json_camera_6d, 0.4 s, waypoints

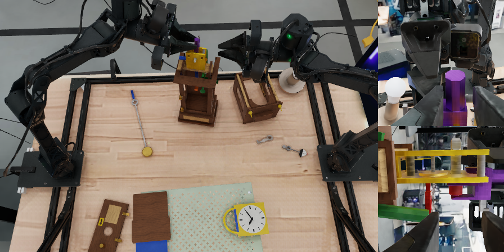R 92 -207 813, -100 -3 6, -4 -44 -90, 25. L 10 -216 776, 97 22 4, -19 90 -39, 18. Camera 1009, -4 -41 -91
{"right": {"position": [0.092, -0.207, 0.813], "rotation": [-0.055, 0.900, -0.433, -0.038, -0.436, -0.899], "gripper": 0.025}, "left": {"position": [0.010, -0.216, 0.776], "rotation": [0.120, -0.377, -0.918, -0.193, 0.899, -0.394], "gripper": 0.018}}

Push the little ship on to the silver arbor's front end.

{"right": {"position": [0.132, -0.158, 0.849], "rotation": [-0.362, 0.719, -0.594, -0.199, -0.682, -0.704], "gripper": 0.034}, "left": {"position": [-0.037, -0.227, 0.775], "rotation": [0.118, -0.374, -0.920, -0.192, 0.900, -0.390], "gripper": 0.016}}
